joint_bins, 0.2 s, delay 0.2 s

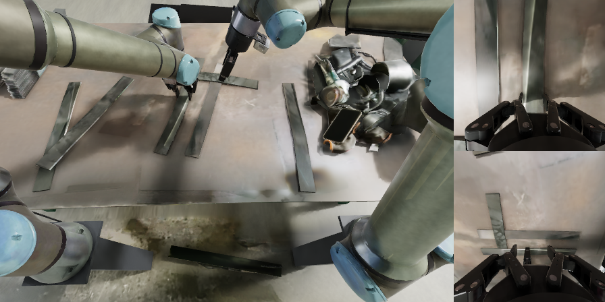R joints 111 -70 95 -127 -74 -54, 534 -13 172, 7 33 -94, -98 21 0, 72. L joints 52 -57 96 -130 -91 -25, 584 153 14, 0 0 -100, 22 98 0, 49. Camera -58 -3 655, 50 -2 -87, -2 -100 1

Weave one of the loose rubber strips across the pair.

133 129 129 123 120 153 212 128 128 127 129 128 128 214
